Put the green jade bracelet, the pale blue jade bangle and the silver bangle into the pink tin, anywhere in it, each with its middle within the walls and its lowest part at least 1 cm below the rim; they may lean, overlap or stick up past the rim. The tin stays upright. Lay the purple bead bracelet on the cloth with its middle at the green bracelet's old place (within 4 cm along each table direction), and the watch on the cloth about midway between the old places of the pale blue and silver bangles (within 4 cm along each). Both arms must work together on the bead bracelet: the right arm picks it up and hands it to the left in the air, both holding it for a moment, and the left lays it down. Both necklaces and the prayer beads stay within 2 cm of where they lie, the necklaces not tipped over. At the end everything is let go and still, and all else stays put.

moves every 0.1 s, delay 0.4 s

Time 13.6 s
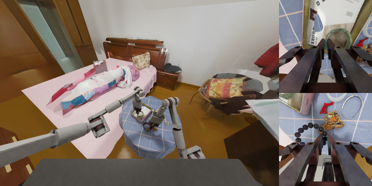C541 R522665330484599503597517482012e565645271 L494675371500600500591500458007e429612316 E500541

Re509501505
hold
hold
hold
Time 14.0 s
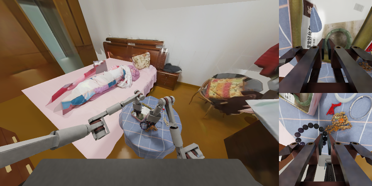C541 R516664331481598503597519482012e563643273 L494683371500600500590500457007e429614315 E500541

L500499500500500500514
L500498500500500500513
L500488500500500500511
L500479500
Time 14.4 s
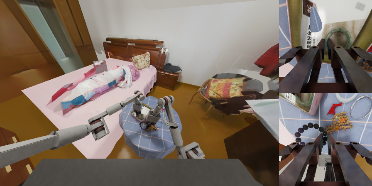C541 R516664331482598503597518482012e565643274 L494683371500600500590500457007e428614315 E500541

L501464500499498497518
L501452499499497495518
L500454491498496490512
L500460482496494486500e471507501
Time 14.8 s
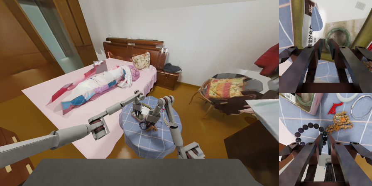C541 R516664331481598503597519482012e565643274 L493681371499600500590501457018e428614315 E500541

L497470467494492483500e464521490
L495477456495492482500
L495482448494492481500
L496481446493491480500
